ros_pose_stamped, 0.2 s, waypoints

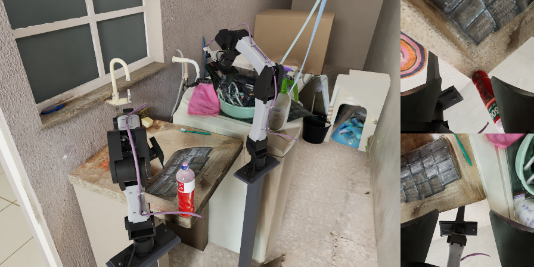R 272 -355 315, 48 0 -88, 0 -100 -1, 87. L 176 141 138, 12 -38 -92, -35 -88 32, 86. Camera -551 606 795, 61 -61 -51, -71 -71 0
right_pose: {position: {x: 0.2724, y: -0.3553, z: 0.3151}, orientation: {x: -0.969, y: 0.002, z: -0.247, w: 0.003}}
right_gripper: {position: 0.0870}
left_pose: {position: {x: 0.1761, y: 0.1413, z: 0.1379}, orientation: {x: 0.966, y: -0.162, z: 0.091, w: 0.180}}
left_gripper: {position: 0.0859}

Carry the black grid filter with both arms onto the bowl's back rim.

right_pose: {position: {x: 0.2725, y: -0.3553, z: 0.3153}, orientation: {x: -0.969, y: 0.002, z: -0.248, w: 0.003}}
left_pose: {position: {x: 0.1997, y: 0.1241, z: 0.1192}, orientation: {x: 0.983, y: -0.048, z: 0.057, w: 0.169}}
left_gripper: {position: 0.0870}
